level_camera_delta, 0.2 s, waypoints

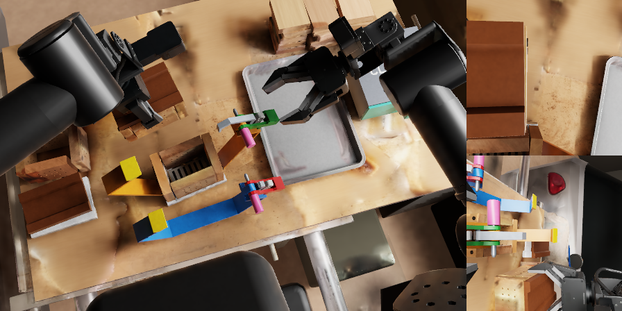R 78 725 333, -84 37 -39, -43 -1 91, 59. L -164 781 364, 21 97 13, 44 2 -90, 86. Camera 932, 0 95 31, 100 0 0

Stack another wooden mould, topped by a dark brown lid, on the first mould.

R515543508489502521498 L540494465499502500459
